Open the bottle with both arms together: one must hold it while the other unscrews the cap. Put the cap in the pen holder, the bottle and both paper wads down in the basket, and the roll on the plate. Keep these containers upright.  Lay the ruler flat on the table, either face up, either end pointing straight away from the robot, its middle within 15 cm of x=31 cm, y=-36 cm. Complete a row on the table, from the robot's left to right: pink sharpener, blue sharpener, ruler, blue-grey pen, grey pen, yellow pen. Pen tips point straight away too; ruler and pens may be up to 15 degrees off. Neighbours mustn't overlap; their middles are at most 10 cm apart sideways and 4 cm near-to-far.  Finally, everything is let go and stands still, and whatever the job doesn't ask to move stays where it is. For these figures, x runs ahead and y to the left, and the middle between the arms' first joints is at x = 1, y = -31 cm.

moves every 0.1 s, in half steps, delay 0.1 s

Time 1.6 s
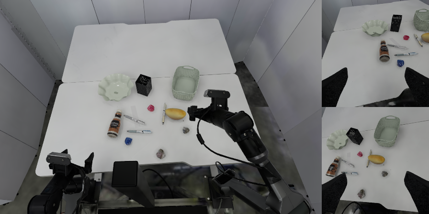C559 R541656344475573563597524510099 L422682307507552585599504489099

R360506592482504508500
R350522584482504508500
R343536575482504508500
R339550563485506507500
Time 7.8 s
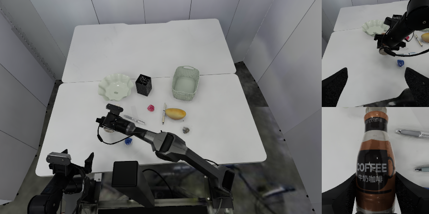C559 R436721358472589537593535486056 L422682307507552585599504489099

R498490499
R498494499
hold
hold
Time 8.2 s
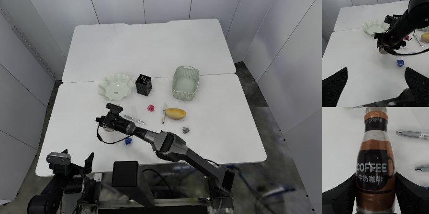C559 R436720358471588537592536486056 L422682307507552585599504489099

hold
R503500503501496498490 L504498501497502501460
R506500507501490496490 L507496505497506501460
R515500516501480492490 L512492509495510502468
R522500526500472489490 L519490512493514502487
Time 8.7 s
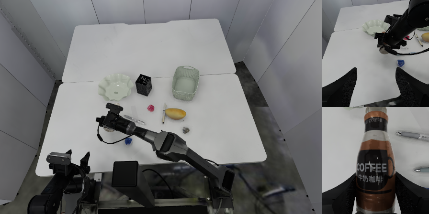C559 R437720358472589537593534489056 L422682307507553585599505489061

R528500532501466487490 L526484516491518501500
R533502532501462487490 L531480520489522502500
R534502530501460487490 L533476525489524502500
R532500529500458489490 L536476529489526502500
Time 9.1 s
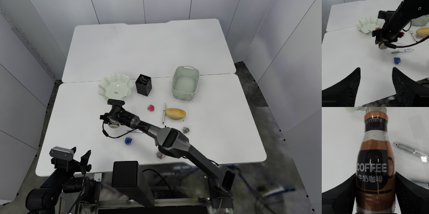C559 R443720364472591531596527508056 L426680310515558580597506477053

R528498528501458492490 L537476531489528500500
R529498526503458493490 L537476533489528500500
R529498524503460493490 L537476538489528500500
R529496526504458495490 L538476540492530499500
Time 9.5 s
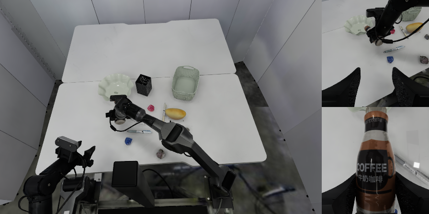C559 R447720369470592525594523526056 L430677314524563574594505465053

R527492525503458497490 L537478542490530498500
R529492526504458500490 L537482542491528496500
R529490526504458500490 L537482544491528496500
R529490526506460500490 L537480548493526495500
